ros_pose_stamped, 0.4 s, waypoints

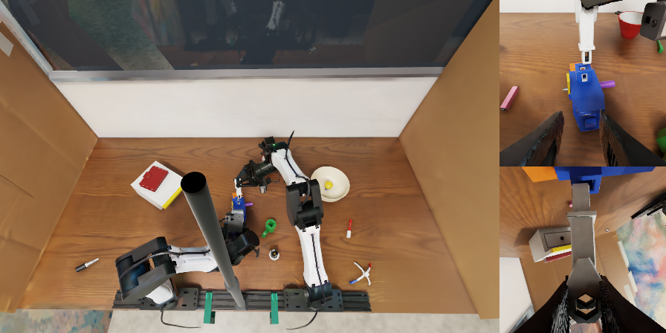R 403 17 156, -24 85 -47, -96 -14 24, 26. L 267 23 102, 88 -1 -47, -1 -100 0, 31. Camera -91 -44 1017, 55 2 -83, 1 -100 -1
right_pose: {position: {x: 0.4034, y: 0.0168, z: 0.1560}, orientation: {x: -0.606, y: 0.607, z: 0.450, w: 0.251}}
right_gripper: {position: 0.0265}
left_pose: {position: {x: 0.2674, y: 0.0225, z: 0.1024}, orientation: {x: 0.857, y: -0.002, z: 0.516, w: 0.003}}
left_gripper: {position: 0.0306}

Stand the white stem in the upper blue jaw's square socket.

right_pose: {position: {x: 0.3952, y: 0.0224, z: 0.1552}, orientation: {x: -0.616, y: 0.601, z: 0.442, w: 0.253}}
right_gripper: {position: 0.0000}
left_pose: {position: {x: 0.2674, y: 0.0226, z: 0.1024}, orientation: {x: 0.857, y: -0.001, z: 0.516, w: 0.003}}
left_gripper: {position: 0.0318}
